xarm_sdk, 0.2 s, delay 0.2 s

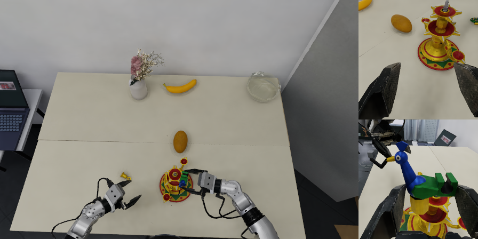R 294 -42 198, 21 96 -19, 98 -18 12, 52. L 263 150 156, 58 -69 -42, -77 -64 0, 61. Camera 72 -42 1107, 46 3 -89, 3 -100 -2
right.set_servo_cartesian([294.4, -42.3, 198.2, 148.0, -76.7, 110.6])
right.set_gripper_position(540)
left.set_servo_cartesian([263.4, 150.3, 155.7, -179.5, -65.1, -50.5])
left.set_gripper_position(637)

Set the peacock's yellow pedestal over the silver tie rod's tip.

right.set_servo_cartesian([320.9, -25.6, 199.8, 149.6, -84.9, 103.4])
right.set_gripper_position(110)
left.set_servo_cartesian([263.5, 150.1, 155.9, -179.5, -65.2, -50.4])
left.set_gripper_position(643)
